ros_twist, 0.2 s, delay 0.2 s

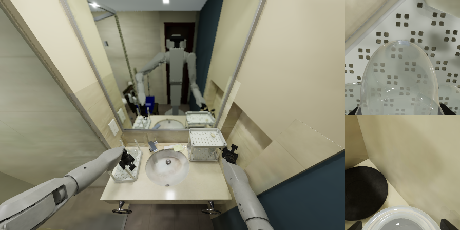R 646 -463 168, 69 -53 -49, -62 -79 -1, 58. L 550 448 115, -1 1 -100, -79 61 1, 59. Base. Camera 153 61 983, 79 1 -61, 0 -100 0

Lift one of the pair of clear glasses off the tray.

right_twist: {linear: {x: 0.004, y: 0.004, z: -0.010}, angular: {x: 0.02, y: 0.03, z: 0.03}}
right_gripper: {position: 0.048}
left_twist: {linear: {x: -0.040, y: -0.058, z: 0.028}, angular: {x: 0.02, y: 0.11, z: -0.06}}
left_gripper: {position: 0.046}
cmd_vel: {linear: {x: 0.000, y: 0.000}, angular: {z: 0.00}}
